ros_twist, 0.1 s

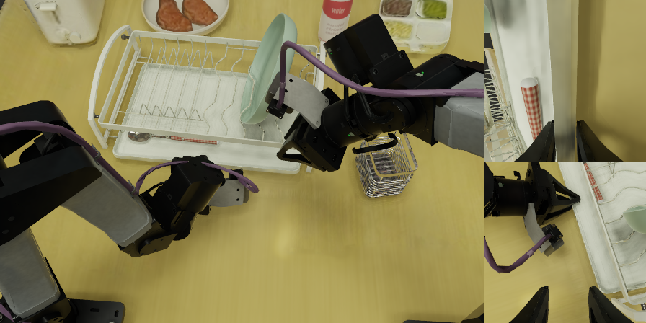R 248 -32 172, 12 62 -78, 94 -32 -11, 28. L 293 121 21, 84 -7 -54, -54 3 -84, 14. Camera -78 -4 708, 48 6 -87, 7 -100 -4

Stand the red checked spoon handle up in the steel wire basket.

right_twist: {linear: {x: -0.011, y: 0.070, z: -0.037}, angular: {x: 0.00, y: 0.01, z: 0.17}}
right_gripper: {position: 0.027}
left_twist: {linear: {x: -0.024, y: 0.002, z: 0.000}, angular: {x: 0.00, y: 0.00, z: 0.00}}
left_gripper: {position: 0.013}
